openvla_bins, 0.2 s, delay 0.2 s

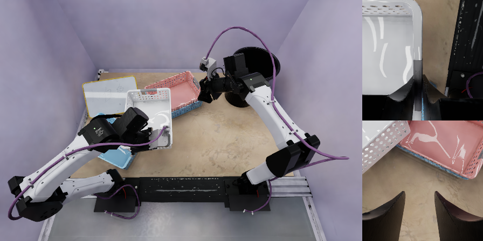R 92 -114 736, -69 -6 72, 57 -65 50, 45. L -133 106 675, 47 30 83, 7 93 -37, 11. Camera 857, 0 -48 -87

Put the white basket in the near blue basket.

128 128 128 128 128 128 122 119 125 132 128 114 105 0
